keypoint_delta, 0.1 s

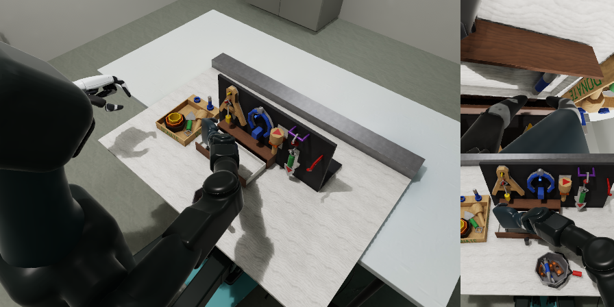R -44 878 795, 28 73 63, -89 -4 44, 25, tips -6 70 200, 0 113 197, -12 80 139, -35 88 135, -57 99 133. L -335 686 779, 70 69 -16, 34 -14 93, 40, tips -17 76 182, -7 168 173, 5 111 123, 28 117 119, 51 127 115. Camera 942, 0 77 63, 100 0 0

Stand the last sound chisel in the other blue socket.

R499512502506502495494502501t500501500i500500500r500500500 L500500500502500504498501495t500501500i500499500
